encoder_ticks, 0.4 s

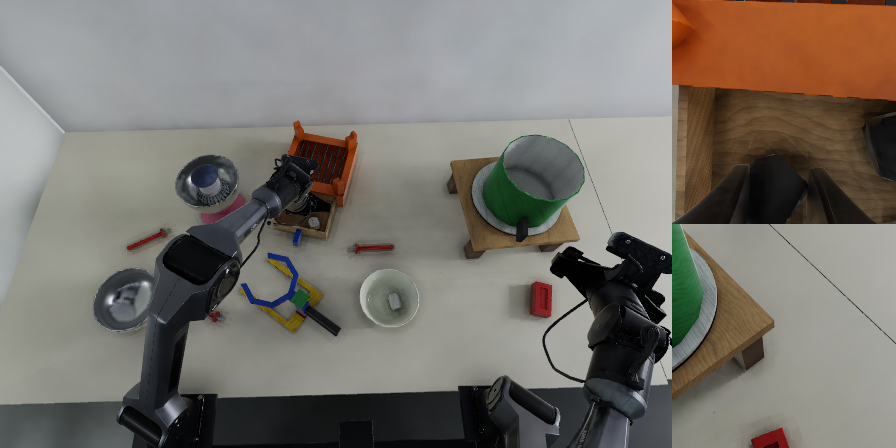R joints -35 50 -34 0 30 0, 207 -454 226, 60 -45 -66, -60 -80 0, 100. L joints -29 132 -99 15 49 -25, 454 91 38, 29 8 -95, -22 -96 -15, 24. Camera -1 -2 857, 44 0 -90, -2 -100 -1
1645,2619,1666,2045,2395,2050,100,1716,3548,926,2222,2608,1764,24

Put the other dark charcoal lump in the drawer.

1645,2619,1666,2045,2395,2050,100,1720,3555,930,2232,2597,1755,37
